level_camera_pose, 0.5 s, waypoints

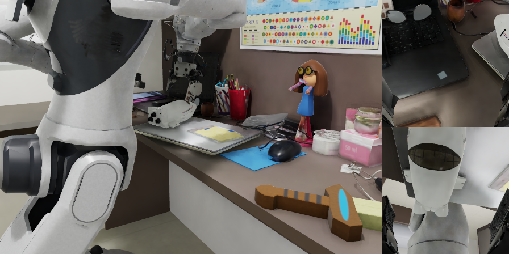R -32 214 1184, -12 99 -11, 83 4 -56, 113. L -185 196 1331, 93 28 25, 26 1 -97, 120. Camera 337, 0 27 96, 100 0 0
R492553546488599489583504444113 L454549583593528525526501403120

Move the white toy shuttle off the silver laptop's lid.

R489554548488599489583504444112
